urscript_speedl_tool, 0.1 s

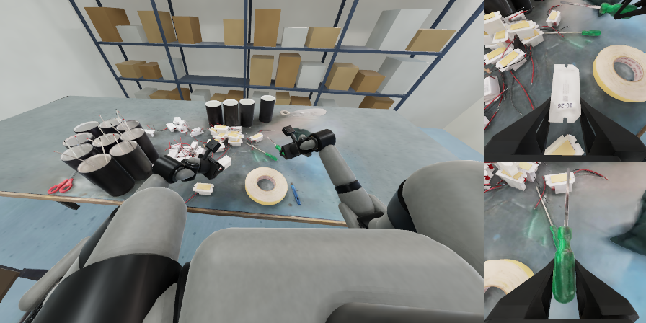R 215 466 510, -26 78 57, 91 -1 42, 29. L -101 452 404, 48 66 57, 76 0 -64, 42. Base. Camera 547, 0 72 69, 100 -1 0

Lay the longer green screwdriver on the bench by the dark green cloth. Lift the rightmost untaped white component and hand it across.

speedl(in_tool([-0.059, 0.072, -0.049, 0.09, 0.11, -0.05]), a=5) # right
rq_move(255) # right
speedl(in_tool([-0.018, 0.182, 0.033, -0.58, -0.01, 0.29]), a=5) # left
rq_move(255) # left
set_base([0.000, 0.000, 0.02])
